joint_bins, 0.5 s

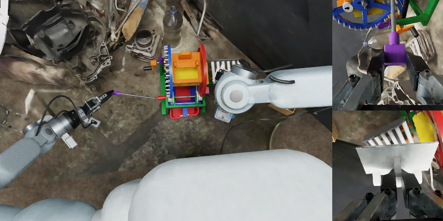R joints 20 42 -78 130 -46 -25 -88, 389 -187 361, 45 -22 -87, 43 90 0, 8. L joints 45 -25 44 -75 59 -13 -48, 405 231 219, 56 -79 -25, -3 29 -96, 26. Camera 104 48 1194, 22 -2 -98, -9 -100 0

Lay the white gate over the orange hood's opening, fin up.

157 166 111 112 155 137 151 0 128 128 128 128 128 128 128 0
